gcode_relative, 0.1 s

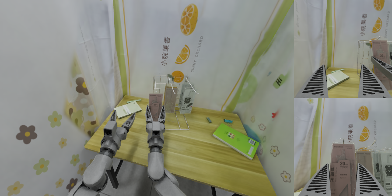R 605 -24 210, 97 -4 25, -5 -100 2, 84. L 558 155 203, 99 -15 0, -15 -99 0, 105. Base. Camera 50 28 673, 82 0 -58, 0 -100 0

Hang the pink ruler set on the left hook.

T1 G91 G1 X0.7 Y0.3 Z-0.3 A0.0 B0.0 C0.0 S79.1
T2 G91 G1 X0.0 Y0.0 Z0.0 A0.0 B0.0 C0.0 S105.8
